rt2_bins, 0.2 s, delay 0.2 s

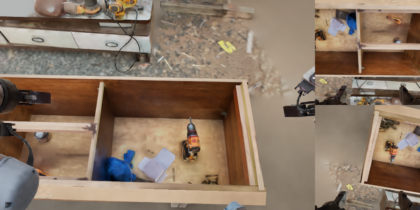R 378 -349 780, 44 4 -90, -17 99 -3, 88. L 376 366 806, 46 0 -89, 1 100 0, 87. Camera 48 30 1408, 46 1 -89, 2 -100 0

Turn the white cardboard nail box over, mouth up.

0 129 153 92 118 137 177 0 128 128 128 128 128 128 1
